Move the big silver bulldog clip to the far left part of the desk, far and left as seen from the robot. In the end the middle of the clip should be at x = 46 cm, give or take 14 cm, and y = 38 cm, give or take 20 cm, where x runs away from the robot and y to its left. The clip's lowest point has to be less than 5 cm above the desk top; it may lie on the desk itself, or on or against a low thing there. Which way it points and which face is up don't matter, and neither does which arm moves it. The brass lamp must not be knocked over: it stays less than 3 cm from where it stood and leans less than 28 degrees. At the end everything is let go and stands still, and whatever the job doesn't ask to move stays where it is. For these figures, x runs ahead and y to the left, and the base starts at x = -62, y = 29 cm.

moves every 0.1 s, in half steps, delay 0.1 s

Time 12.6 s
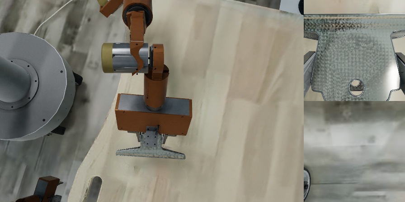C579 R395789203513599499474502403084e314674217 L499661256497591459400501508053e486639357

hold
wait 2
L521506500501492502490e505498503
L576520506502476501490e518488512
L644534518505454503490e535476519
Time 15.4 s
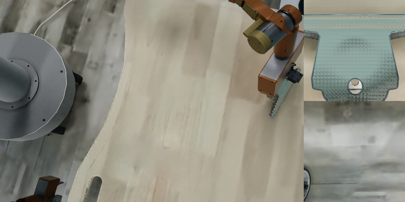C579 R396789204513599499475502403084e315674217 L592681298535591477443501418084e505623371

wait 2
L498474501
L498448501
L489420505
L479400514
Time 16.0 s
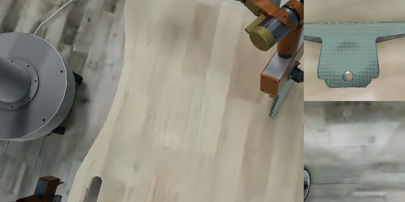C579 R396789203513599499475502403084e315674217 L591673297535591476442501418084e506622372

L462402527
L449412539
L470456525
L496494507
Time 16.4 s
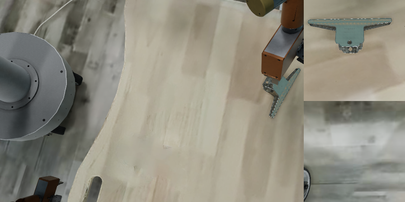C579 R396789203513599499475502403084e314674217 L583652302536590476442501418084e510621380

hold
hold
hold
hold
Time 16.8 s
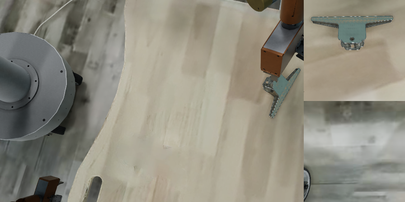C579 R396789204513599499475502403084e315674217 L583652303536590476442501418084e510621381

hold
hold
hold
hold
